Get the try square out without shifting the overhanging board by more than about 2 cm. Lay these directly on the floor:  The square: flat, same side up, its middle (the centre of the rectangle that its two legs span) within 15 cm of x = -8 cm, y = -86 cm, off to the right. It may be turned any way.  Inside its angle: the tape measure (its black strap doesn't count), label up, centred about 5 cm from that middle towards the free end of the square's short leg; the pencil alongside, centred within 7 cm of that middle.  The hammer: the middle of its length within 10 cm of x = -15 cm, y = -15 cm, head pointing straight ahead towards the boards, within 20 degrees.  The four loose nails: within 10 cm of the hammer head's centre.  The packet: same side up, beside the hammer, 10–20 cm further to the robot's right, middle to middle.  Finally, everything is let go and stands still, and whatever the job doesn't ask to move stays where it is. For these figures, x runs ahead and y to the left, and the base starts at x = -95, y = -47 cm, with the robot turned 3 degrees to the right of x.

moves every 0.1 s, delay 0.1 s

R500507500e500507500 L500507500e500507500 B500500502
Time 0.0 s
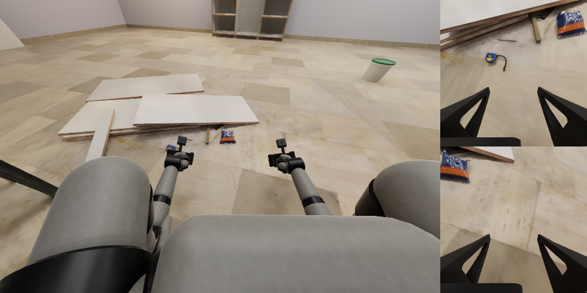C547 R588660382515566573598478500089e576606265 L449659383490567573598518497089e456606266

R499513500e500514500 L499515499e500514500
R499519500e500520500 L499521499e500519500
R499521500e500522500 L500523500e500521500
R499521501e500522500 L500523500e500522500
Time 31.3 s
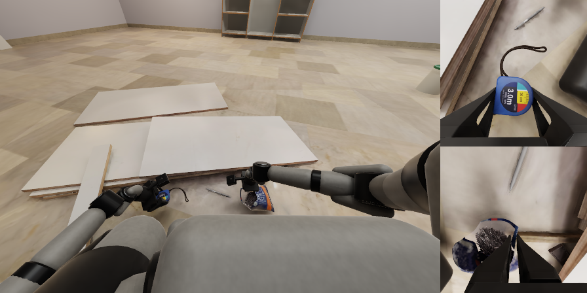C547 R536670335496600502498497600010e592574286 L441659319542587527554500416060e419581223

B504519500
B504519500
B504519500
B504519500
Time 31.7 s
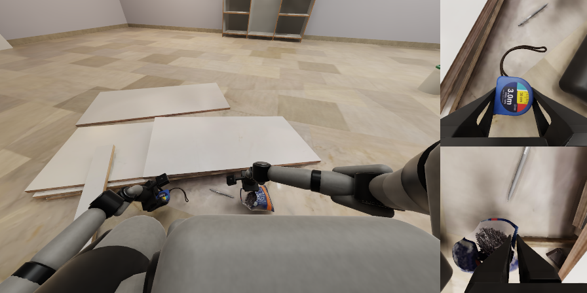C547 R536670335496600502498497600010e592574286 L441659319542587527554500416060e419581223

B504519500
B504519500
B503519500
B503519500
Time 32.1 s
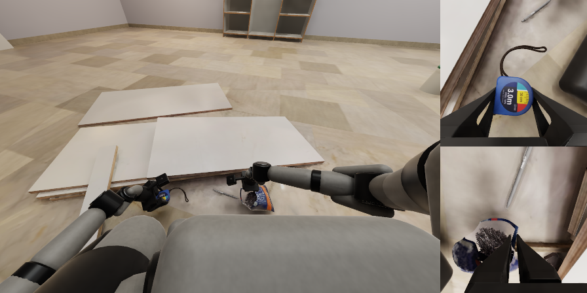C547 R536670335496600502498497600010e592574286 L441659319542587527554500416060e419581223

B503519500
B504519500
B504518500
B504518500
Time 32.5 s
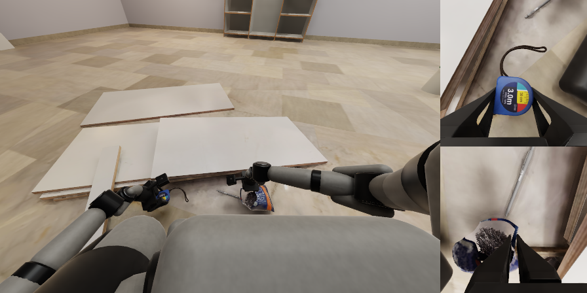C547 R536670335496600502498497600010e592574286 L441659319542587527554500416060e419581223

B504518500
B504519500
B504519500
B503514500
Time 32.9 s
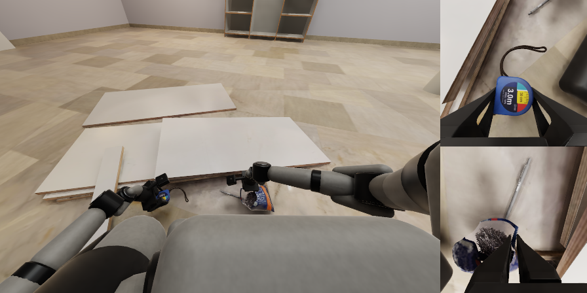C547 R536670335496600502498497600010e592574286 L441659319542587527554500416060e419581223

B502509500
hold
hold
hold
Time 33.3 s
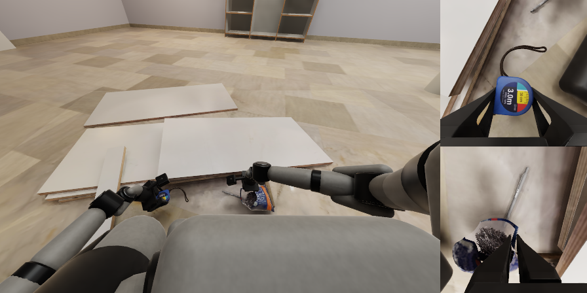C547 R536670335496600502498497600010e591574286 L441659319542587527554500416060e419581223

hold
R494506497500500496492
R488511494500500491492
R483514493500500489492
R483512496501500489492
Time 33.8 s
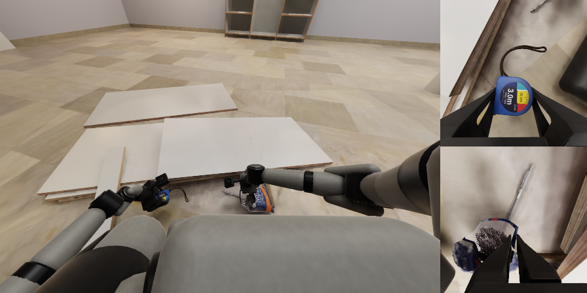C547 R534673333505600502497498600010e587576288 L441659319542587527554500416060e419581223

R489508500501500492492
R492508500501500492492
R496508500501501491492
R497506500501500493492
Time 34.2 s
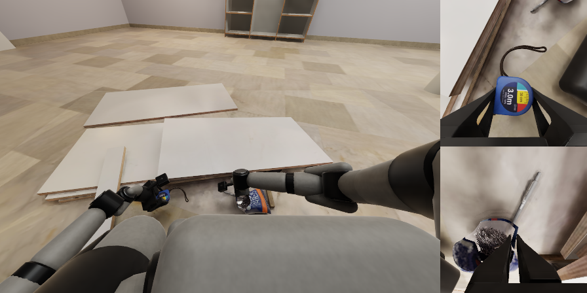C547 R531678333520598503497497600010e575579292 L441659319542587527554500416060e419581223

R494504500501500494492
R497504500501500491492
R496503500501500490492
R494500500502500490492
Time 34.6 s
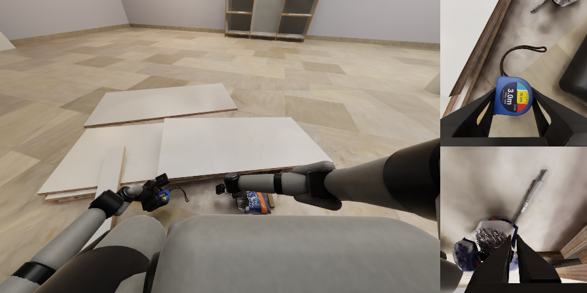C547 R530679332529596504497497600010e568580293 L441659319542587527554500416060e419581223

R494500500502500490492
R495500500502499490492
R495500500501499492492
R496500500501500493492
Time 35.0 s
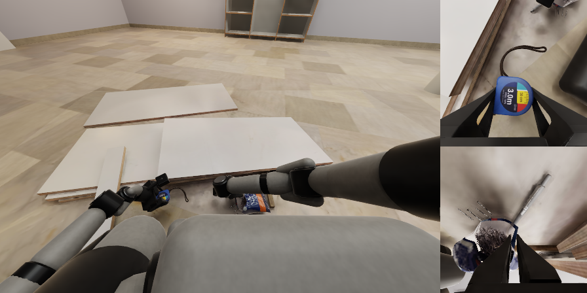C547 R529678333541591505496496600010e558580295 L441659319542587527554500416060e419581223

R497501499501501496492
R498501499
R500502498
R501502499
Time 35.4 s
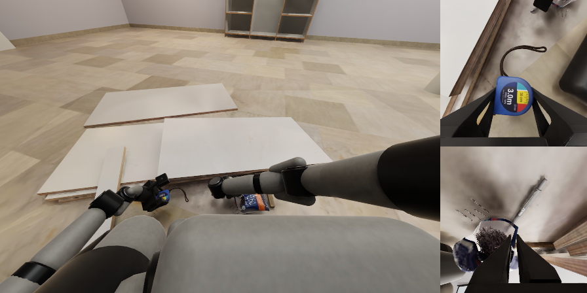C547 R528678333545589506496495600010e553579295 L441659319542587527554500416060e419581223

R501502499
R501502499
hold
hold
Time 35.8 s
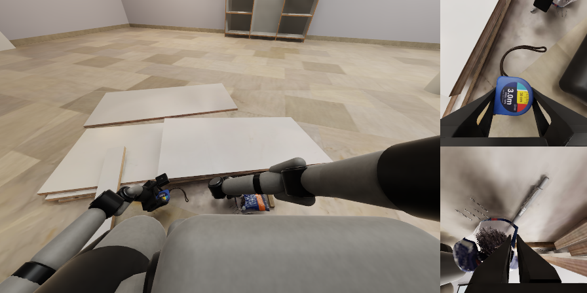C547 R528678333546589506496495600010e554580295 L441659319542587527554500416060e419581223

hold
R501496500500499504492
R502490500499499509492
R498487500498497513492
R497486505498495514492
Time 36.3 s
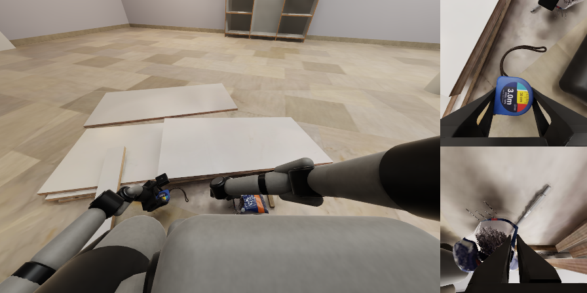C547 R526676331538593505495496600010e559579295 L441659319542587527554500416060e419581223

R484491500497491514492
R475496495496488513492
R469497494496487513492
R467496495497487514492
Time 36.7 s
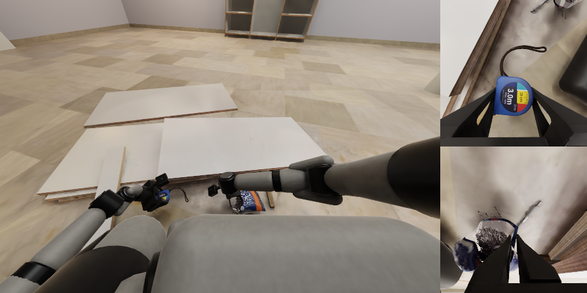C547 R519673329519598504483500598010e569577295 L441659319542587527554500416060e419581223

R470496496497487514492
R473497495496488513492
R479498495497491510492
R483498498498494508492
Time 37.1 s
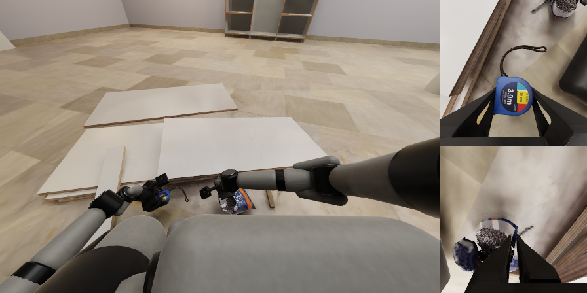C547 R507672327502600501466499594010e571577294 L441659319542587527554500416060e419581223

R490499499499497504492
R497500500
hold
hold
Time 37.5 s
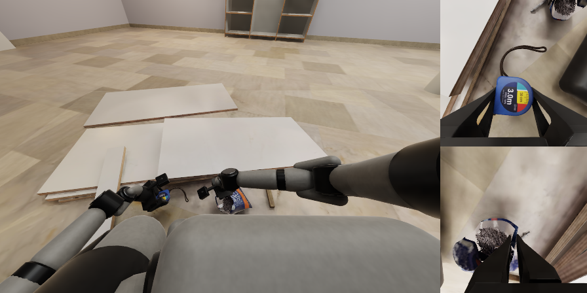C547 R504671327497600500462499593010e572577294 L441659319542587527554500416060e419581223

B498497500
B495493500
B492489500
B490486500
B489484500
B489484500
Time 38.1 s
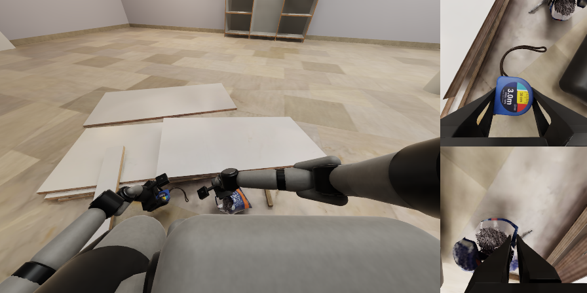C547 R504671327497600500462499593010e572577294 L441659319542587527554500416060e419581223

B489484500
B489484500
B489484500
B489484500
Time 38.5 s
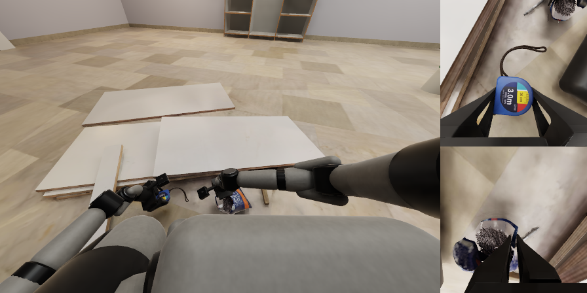C547 R504671327497600500462499593010e572577294 L441659319542587527554500416060e419581223

B489484500
B489484500
B489484500
B490484500
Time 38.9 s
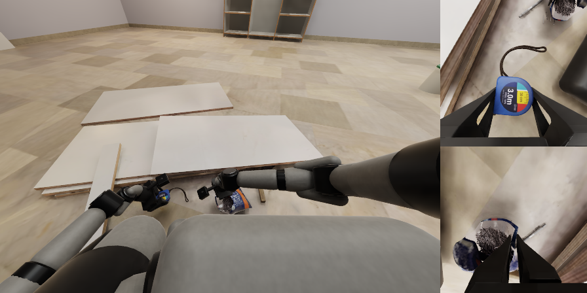C547 R504671327497600500462499593010e572577294 L441659319542587527554500416060e419581223

B490484500
B489483500
B489483500
B489483500
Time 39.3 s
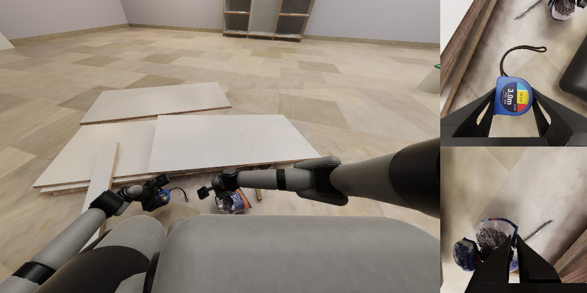C547 R504671327497600500462499593010e572577294 L441659319542587527554500416060e419581223

B489484500
B489484500
B489484500
B489484500
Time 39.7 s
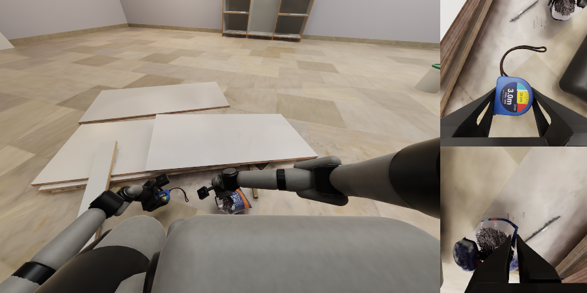C547 R504671327497600500462499593010e572577294 L441659319542587527554500416060e419581223

B489484500
B489484500
B489484500
B489484500
